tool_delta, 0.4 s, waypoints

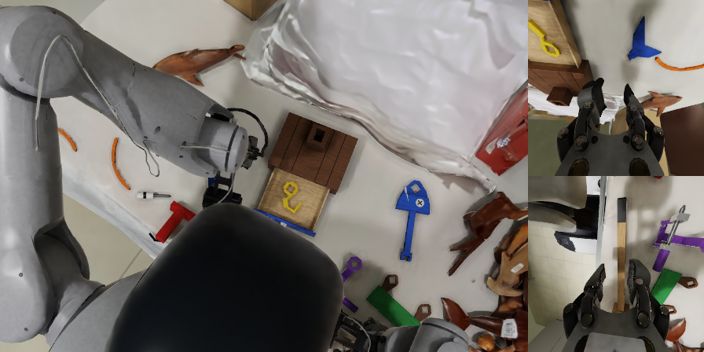R 146 1164 -41, -46 89 6, 44 17 88, 39. L -54 1137 323, 11 97 24, -96 5 26, 31. Camera 1221, 0 97 23, 100 0 0

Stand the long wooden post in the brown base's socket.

R505511546484506491499 L500501500500500500501
